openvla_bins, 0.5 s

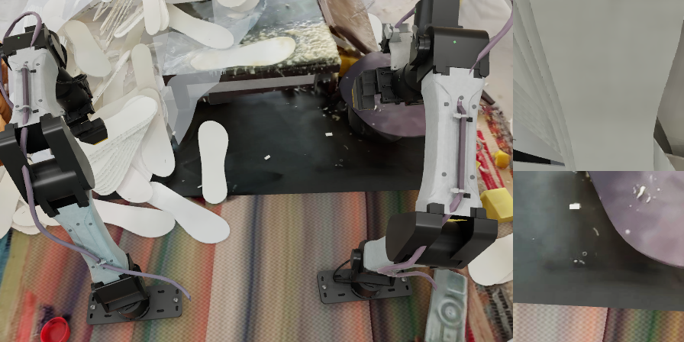R 253 -143 748, -3 5 100, 100 -9 3, 94. L -376 -118 903, 10 37 92, -46 -80 38, 93. Camera 893, -1 -51 -86

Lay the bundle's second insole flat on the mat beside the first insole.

128 128 128 128 128 128 255 124 135 145 127 127 123 254
